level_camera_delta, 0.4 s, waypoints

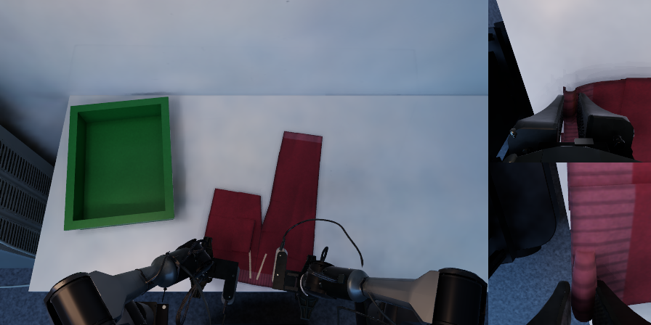R 149 1029 54, -1 100 -4, 17 4 98, 11. L -99 1028 101, 0 100 0, 18 0 98, 11. Camera 1063, 0 93 36, 100 0 0

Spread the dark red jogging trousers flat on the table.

R501501499500500499489 L497502498499500502489
